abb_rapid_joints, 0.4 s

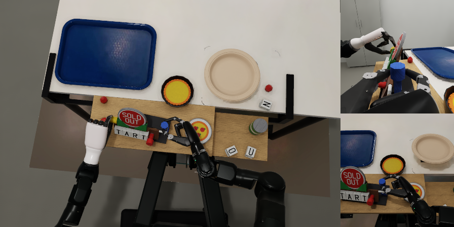R joints -46 -19 78 -1 49 1 -52, 426 99 110, 13 99 -3, 99 -13 -3, 25, tips 0 101 182, 1 141 180, -8 100 123, -30 101 120, -51 110 120. L joints 0 35 -11 -4 73 4 28, 435 304 95, 76 -35 -54, 56 -7 83, 24, tips 12 108 184, 12 148 184, 14 106 127, 37 110 123, 59 116 121. Camera 226 54 1233, 22 2 -98, 9 -100 0
T_ROB_R: MoveAbsJ [-46.3,-18.7,77.6,-0.5,48.5,0.5,-52.0], vmax, fine, tool0;
T_ROB_R: g_MoveTo 24.5;
T_ROB_R: Set_thumb [-0.3,100.7,182.0];
T_ROB_R: Set_index [1.0,140.6,179.7];
T_ROB_R: Set_middle [-7.9,100.3,123.4];
T_ROB_R: Set_ring [-29.8,100.9,120.1];
T_ROB_R: Set_little [-51.3,110.0,120.0];
T_ROB_L: MoveAbsJ [0.1,35.2,-10.6,-4.4,72.7,3.6,28.3], vmax, fine, tool0;
T_ROB_L: g_MoveTo 23.6;
T_ROB_L: Set_thumb [12.0,108.4,183.8];
T_ROB_L: Set_index [11.7,148.5,184.4];
T_ROB_L: Set_middle [14.4,105.7,127.1];
T_ROB_L: Set_ring [36.8,110.2,123.1];
T_ROB_L: Set_little [58.9,116.0,120.7];

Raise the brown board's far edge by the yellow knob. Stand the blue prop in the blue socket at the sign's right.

T_ROB_R: MoveAbsJ [-45.4,-18.4,77.8,1.7,47.8,-1.1,-51.4], vmax, fine, tool0;
T_ROB_R: g_MoveTo 9.7;
T_ROB_R: Set_thumb [-0.3,100.5,182.1];
T_ROB_R: Set_index [1.0,140.4,179.7];
T_ROB_R: Set_ring [-29.7,100.9,120.0];
T_ROB_L: g_MoveTo 7.0;
T_ROB_L: Set_thumb [12.0,108.3,183.9];
T_ROB_L: Set_index [11.7,148.4,184.4];
T_ROB_L: Set_ring [36.8,110.2,123.0];
